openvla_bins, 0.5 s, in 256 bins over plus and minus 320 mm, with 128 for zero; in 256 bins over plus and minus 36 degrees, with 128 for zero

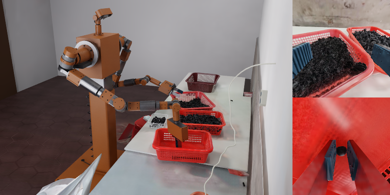R 198 296 1731, 11 93 35, 46 26 -85, 15. L 264 -29 2230, 88 44 -18, -33 31 -89, 88. Camera 916, 0 -94 -34

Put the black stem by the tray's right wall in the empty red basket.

129 115 125 129 119 126 88 128 128 128 128 128 128 255
